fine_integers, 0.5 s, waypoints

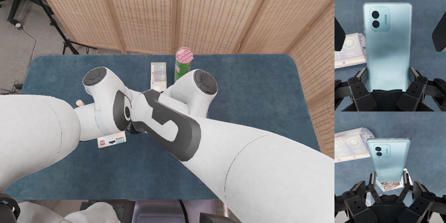R 393 105 182, 0 46 -89, -100 1 1, 85. L 395 151 112, 0 -26 -97, -100 0 0, 71. Camera 152 3 862, 37 7 -93, 15 -99 -1
39309,10533,18170,-19425,19721,4832,8499,39471,15128,11174,20824,-20793,2693,7135

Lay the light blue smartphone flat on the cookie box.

39399,8847,13396,-19518,19655,4738,8468,39300,15200,11327,20840,-20781,2735,3115
